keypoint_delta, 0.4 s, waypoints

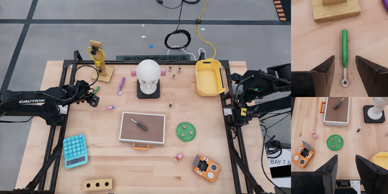R 307 741 301, -54 84 0, 2 1 100, 30. L -316 990 458, 26 82 51, 89 0 -45, 33. Camera 1031, -1 91 40, 100 1 0

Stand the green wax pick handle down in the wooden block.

R500500500500500495501500504 L511528519504499499497499504
